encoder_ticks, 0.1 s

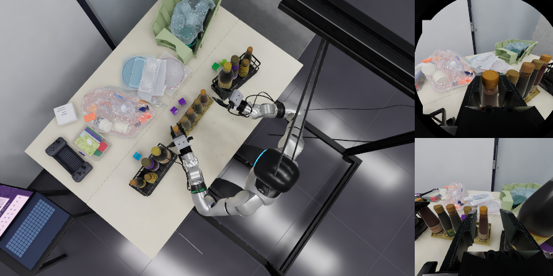R joints -22 -55 12 -33 66 25 -34, 365 -148 197, 98 17 -9, 17 -99 0, 41. L joints -42 42 -28 -5 -52 21 8, 422 69 164, 89 -45 -9, -45 -89 1, 24. Camera 157 174 1410, 10 -12 -99, -78 -62 0
1797,1424,2187,1673,2800,2330,1666,41,1570,2526,1727,1993,1459,2282,2144,24

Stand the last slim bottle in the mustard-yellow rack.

1797,1424,2187,1673,2800,2330,1666,42,1567,2508,1710,2018,1486,2252,2127,0
